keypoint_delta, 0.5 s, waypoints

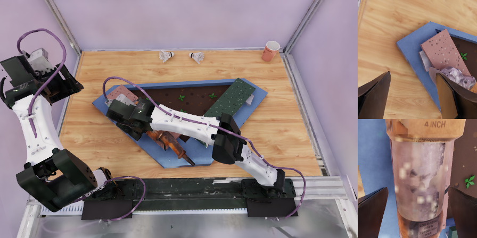R -130 732 364, -18 82 54, 64 -32 70, 84. L -387 600 439, -2 64 77, 92 -28 25, 62. Camera 838, 0 89 46, 100 0 0

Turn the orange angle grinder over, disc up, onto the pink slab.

R497517513502494508491502494 L500500500496501499504498501
